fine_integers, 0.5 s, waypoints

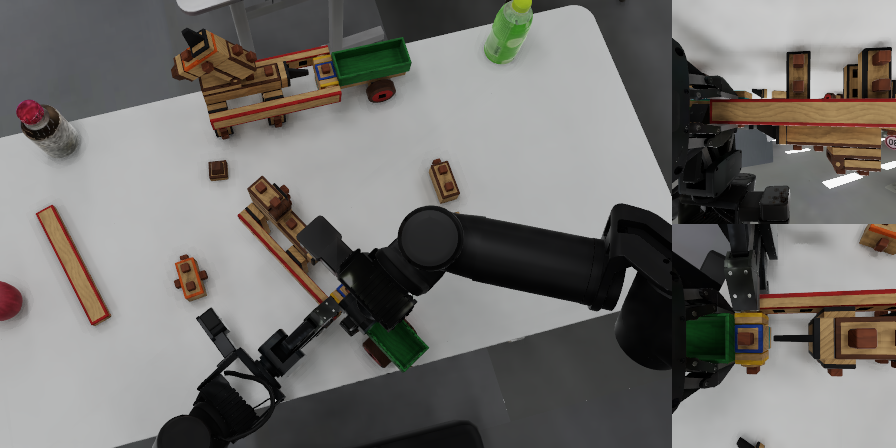R 363 -35 79, 1 0 -100, 48 -87 0, 52. L 378 20 80, 49 -87 0, 0 0 100, 31. Camera 239 46 1045, 27 -7 -96, -25 -97 0
36321,-3541,7851,-30385,-7854,-98,5216,37831,1980,7959,15313,3977,3959,3129

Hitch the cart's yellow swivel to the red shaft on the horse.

36628,-4123,7923,-30370,-8072,-42,1071,37802,1815,7967,15306,3991,3955,0
